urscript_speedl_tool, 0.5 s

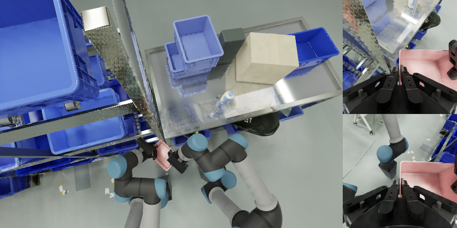R 8 897 -28, -36 88 -32, -75 -6 66, 3. L -95 893 64, 44 83 35, 74 -10 -67, 4. Camera 1106, 0 96 27, 100 0 0

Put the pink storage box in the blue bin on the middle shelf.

speedl(in_tool([0.000, -0.001, 0.000, 0.00, 0.00, 0.00]), a=5) # right
rq_move(254) # right
speedl(in_tool([0.000, 0.002, 0.018, 0.00, 0.00, 0.00]), a=5) # left
rq_move(255) # left
